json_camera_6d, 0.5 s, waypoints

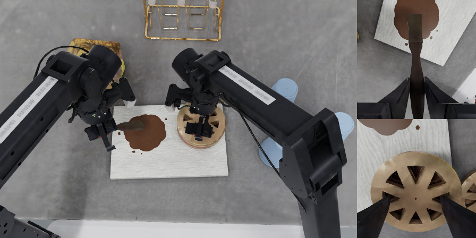R 59 1 854, -2 41 91, 20 -89 41, 69. L -173 20 757, 0 39 92, 42 84 -35, 20. Camera 856, -1 -38 -93
{"right": {"position": [0.059, 0.001, 0.854], "rotation": [-0.979, -0.194, 0.064, 0.203, -0.891, 0.406], "gripper": 0.069}, "left": {"position": [-0.173, 0.020, 0.757], "rotation": [0.908, -0.384, 0.167, 0.419, 0.836, -0.354], "gripper": 0.020}}

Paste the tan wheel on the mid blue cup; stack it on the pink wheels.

{"right": {"position": [0.060, -0.007, 0.836], "rotation": [-0.978, -0.198, 0.066, 0.207, -0.890, 0.405], "gripper": 0.082}, "left": {"position": [-0.173, 0.020, 0.757], "rotation": [0.908, -0.384, 0.167, 0.419, 0.836, -0.356], "gripper": 0.000}}
